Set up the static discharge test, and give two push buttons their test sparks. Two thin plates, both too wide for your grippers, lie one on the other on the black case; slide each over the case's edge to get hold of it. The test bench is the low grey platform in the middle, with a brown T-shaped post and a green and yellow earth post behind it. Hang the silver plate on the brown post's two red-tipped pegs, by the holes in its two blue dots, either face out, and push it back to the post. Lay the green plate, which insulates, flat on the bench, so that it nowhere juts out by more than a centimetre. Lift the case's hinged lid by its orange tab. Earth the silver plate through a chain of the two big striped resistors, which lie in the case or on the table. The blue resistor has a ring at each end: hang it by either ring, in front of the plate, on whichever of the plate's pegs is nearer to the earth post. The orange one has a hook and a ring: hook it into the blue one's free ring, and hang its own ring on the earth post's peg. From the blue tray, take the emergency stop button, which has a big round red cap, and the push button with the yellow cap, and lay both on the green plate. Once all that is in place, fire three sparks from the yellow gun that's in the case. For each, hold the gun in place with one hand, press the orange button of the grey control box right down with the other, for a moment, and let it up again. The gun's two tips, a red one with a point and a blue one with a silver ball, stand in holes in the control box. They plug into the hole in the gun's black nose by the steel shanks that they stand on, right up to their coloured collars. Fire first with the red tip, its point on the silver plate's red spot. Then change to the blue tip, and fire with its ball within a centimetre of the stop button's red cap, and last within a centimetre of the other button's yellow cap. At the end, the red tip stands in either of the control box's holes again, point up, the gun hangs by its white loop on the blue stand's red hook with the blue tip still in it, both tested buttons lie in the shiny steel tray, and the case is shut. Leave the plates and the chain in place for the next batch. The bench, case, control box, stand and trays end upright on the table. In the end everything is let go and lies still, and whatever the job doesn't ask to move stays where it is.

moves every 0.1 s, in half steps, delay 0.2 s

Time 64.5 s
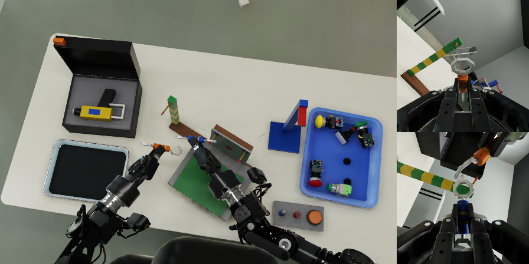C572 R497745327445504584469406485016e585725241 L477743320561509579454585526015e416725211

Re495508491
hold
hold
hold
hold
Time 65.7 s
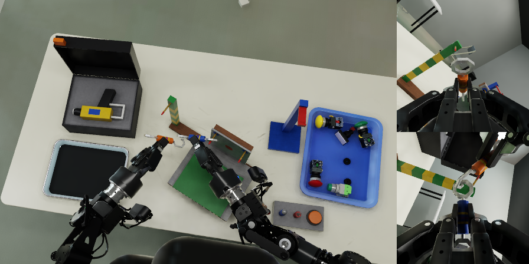C572 R498745328446504584470406485016e584725240 L479742326562508578454584528015e414727218

L499490520
L494490513
L489490506
L488492502
L488492502
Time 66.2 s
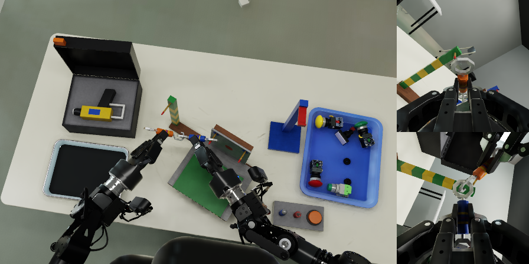C572 R498745328446504584470406485016e584725240 L479741330562508578454584528015e412727222

L492496499
L496498499
hold
hold
hold
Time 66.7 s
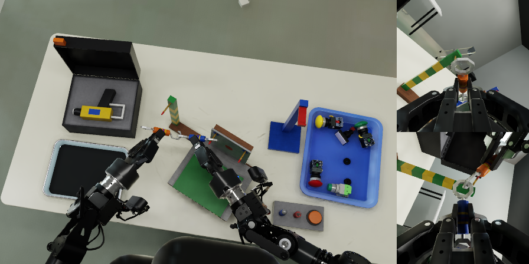C572 R498745328446504584470406485016e584725240 L477740330562508578454584529015e411727222

hold
hold
R500500500500500502531
R500500500500500502531
R502502502500500500525
R502500502500500500506
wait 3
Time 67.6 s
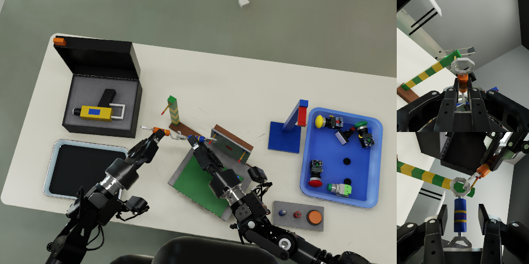C572 R498745328445504584470406485045e585725239 L477740330562508578454584529015e411727223

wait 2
R511500480
R523500462
R540504440497498496500 L507510507495514505490
R552506428497496494500 L514518514489526510490
R577520420488488488500e583452431 L512520525486532516490
R595532417481478481500e597422433 L514522526484536517490
R619542442473484480500 L510516527490530514490
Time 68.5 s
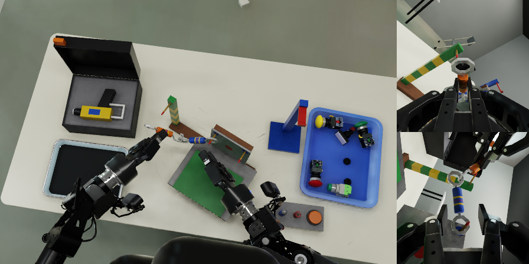C572 R506745315443506582469406485045e594721232 L479743331571515569455584529015e407725229

R628546465467494483500 L509512523492524511490e466464584
R631544497464508487500 L506508513495514507490e468466555
R630546519462516491500 L496502511501504506490
R624542544465526493500
R622540559467534495500 Le485484510
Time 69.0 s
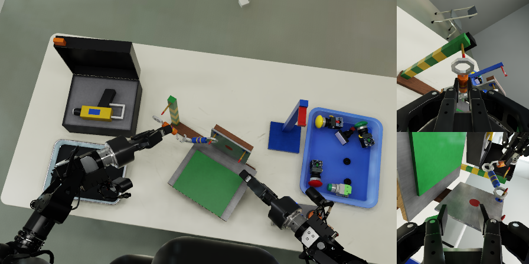C572 R535756306440535572459409510045e612702222 L481746335582527551454583531015e400720246

R611534568469538497500 Le482480513
R609534577469542497500
R600528584471546498500
R594526589474548500500
R591526592474550502500 Le485484510
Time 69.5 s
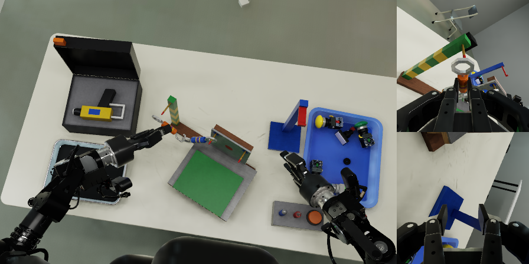C572 R565767321466560573467420550045e613697226 L481746335582527551453583531015e398717248

R591524594474552500500 Le484480513
R590522590476550502500
R590520586478550503500
R580518559482538503500
R562512537488526504500e468482559
